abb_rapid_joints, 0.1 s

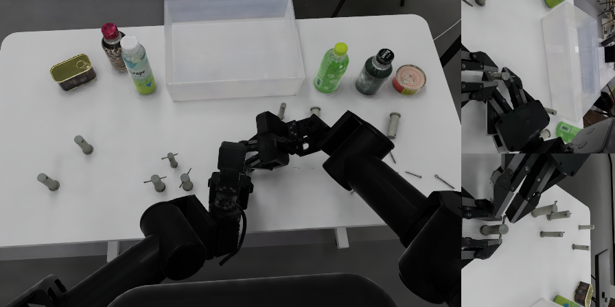R joints -44 -17 66 -39 -19 -16 57, 461 -4 25, -7 82 -57, 100 9 0, 30. L joints -13 20 -53 -102 52 28 55, 430 3 60, 76 -10 -64, -13 -99 0, 16. Camera 143 11 846, 38 0 -93, 1 -100 0
T_ROB_R: MoveAbsJ [-43.9,-17.1,66.2,-39.1,-18.7,-16.0,57.2], vmax, fine, tool0;
T_ROB_R: g_MoveTo 29.6;
T_ROB_L: MoveAbsJ [-13.2,19.8,-53.3,-102.4,51.6,28.4,55.3], vmax, fine, tool0;
T_ROB_L: g_MoveTo 15.7;

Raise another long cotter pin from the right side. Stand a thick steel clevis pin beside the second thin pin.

T_ROB_R: MoveAbsJ [-43.7,-19.4,66.0,-42.8,-19.1,-14.5,57.4], vmax, fine, tool0;
T_ROB_R: g_MoveTo 30.5;
T_ROB_L: MoveAbsJ [-12.5,20.4,-53.5,-104.0,51.7,28.5,56.3], vmax, fine, tool0;
T_ROB_L: g_MoveTo 17.2;
